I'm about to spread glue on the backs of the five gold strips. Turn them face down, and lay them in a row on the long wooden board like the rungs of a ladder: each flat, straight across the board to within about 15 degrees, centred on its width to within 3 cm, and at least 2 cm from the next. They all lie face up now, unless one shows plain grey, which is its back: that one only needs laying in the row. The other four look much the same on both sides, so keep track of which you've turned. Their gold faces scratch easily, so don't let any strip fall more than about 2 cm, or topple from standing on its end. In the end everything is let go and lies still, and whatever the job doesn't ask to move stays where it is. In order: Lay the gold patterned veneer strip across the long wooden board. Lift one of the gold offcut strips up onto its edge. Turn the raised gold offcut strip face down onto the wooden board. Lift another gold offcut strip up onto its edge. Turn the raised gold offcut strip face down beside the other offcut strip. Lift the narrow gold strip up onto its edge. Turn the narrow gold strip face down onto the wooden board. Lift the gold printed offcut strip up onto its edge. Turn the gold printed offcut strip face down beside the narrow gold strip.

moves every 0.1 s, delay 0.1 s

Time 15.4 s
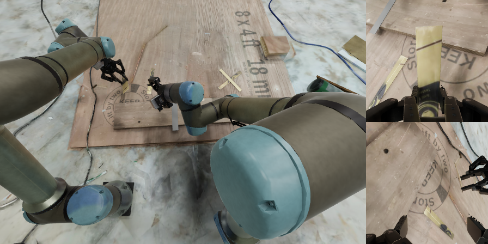C569 R461667351442568545461429558087 L420681377550584478419536454033

R485499506502510509500 L511494493496504488490
R485499505502510509500 L511494494495504487490
R484499505502510510500 L512494494495504487490
R485499505502510510500 L511494494495504488490
R485499506502510509500 L511494494495504488490
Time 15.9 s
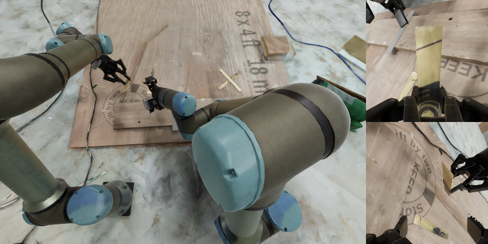C569 R454667354441558556482422561087 L425678374564571469425549456033

R485499505502510509500 L511493494496504488490
R485498505501510509500 L511493494496504488490
R485498505501510510500 L510493494496504488490
R485497505502510509500 L510493495495504488490
R486497505502509509500 L510493495495503488490
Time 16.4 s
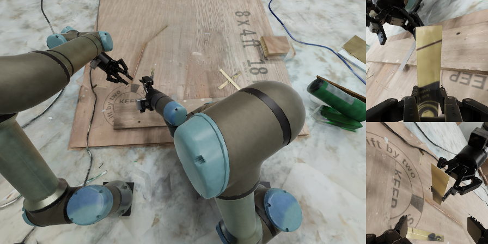C569 R448665356443547567504420560087 L430674372573555460432560457033

R491498503501506506500 L507495496497502492490
R492498503501505505500 L506496496497502493490
R491498503501506505500 L505496497497503493490
R490497503501506506500 L506495497497503492490
R492497503501506506500 L506496497498502493490
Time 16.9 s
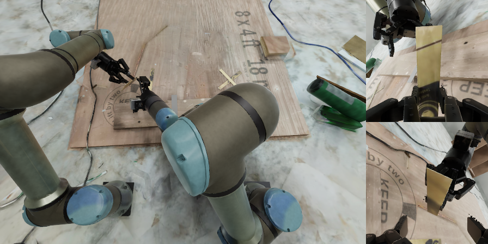C569 R443664358446540574518420557087 L433671370578542454439566456033

R493497502501505505500 L506496497498502493490
R492497502501506505500 L506496497497502493490
R493498502501505504500 L505496498497502494490
R492496503501507506500 L507494497497503492490
R490494504502508508500 L508492496496504490490
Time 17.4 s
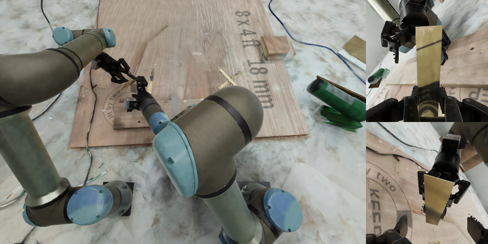C569 R440663359450535579529421554087 L436669369581533451445571456033

R488490504502510510488 L509490495496504488490
R489489504502510509488 L509490495495504488490
R494493502501506506489 L506494497497502492490
R498498500500502502500 L503499499499501497490
hold
